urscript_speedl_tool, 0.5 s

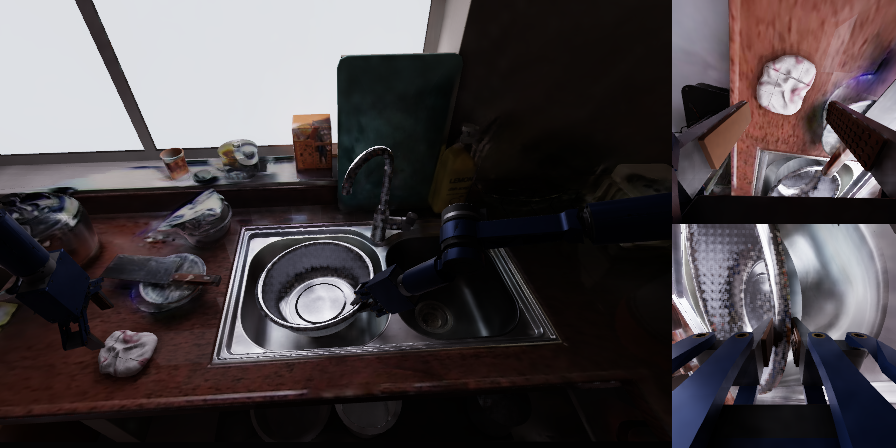R 52 664 429, -45 84 31, 69 54 -48, 16. L -448 557 313, 0 100 5, -27 -5 96, 74. Base. Camera 674, 0 68 73, 100 1 0

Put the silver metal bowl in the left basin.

speedl(in_tool([-0.001, 0.032, 0.052, -0.08, 0.00, 0.01]), a=5) # right
rq_move(255) # right
speedl(in_tool([0.000, 0.000, 0.000, 0.00, 0.00, 0.00]), a=5) # left
rq_move(0) # left
set_base([0.000, 0.000, 0.000])
